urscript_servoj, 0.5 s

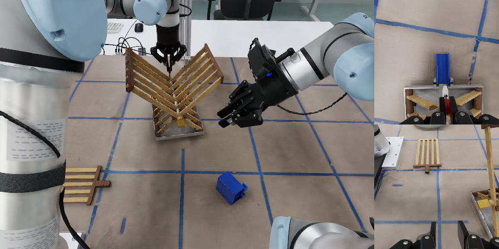R joints 80 -113 133 -98 -46 -105, 322 -104 232, 0 71 -70, 100 0 0, 30. L joints -105 -126 -71 -69 92 -26, 682 54 148, 6 1 -100, 19 -98 0, 9. Camera -88 -10 630, 70 -1 -72, 0 -100 1
servoj([1.3916, -1.9796, 2.3199, -1.7184, -0.8039, -1.8369]) # right
rq_move(167) # right
servoj([-1.8397, -2.1964, -1.2477, -1.2025, 1.6025, -0.4600]) # left
rq_move(230) # left

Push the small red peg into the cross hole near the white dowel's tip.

rq_move(169) # right
servoj([-1.8396, -2.2084, -1.2656, -1.1726, 1.6027, -0.4599]) # left
rq_move(255) # left
